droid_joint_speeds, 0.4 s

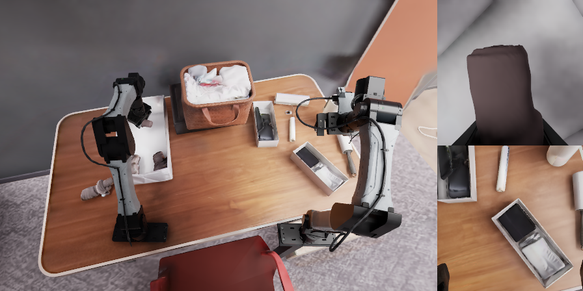R joints -12 77 98 -84 -7 -10, 275 -347 306, 46 3 -89, 1 -100 -2, 98. L joints 5 130 116 -73 -8 -57, 453 369 82, 4 14 -99, 88 -47 -3, 40. Camera -183 7 956, 51 2 -86, 1 -100 -1

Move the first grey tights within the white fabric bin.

[0.00, 0.00, 0.00, 0.00, 0.00, 0.00, 0.00, 0.00, 0.01, 0.01, -0.01, 0.00, 0.00, 1.00]
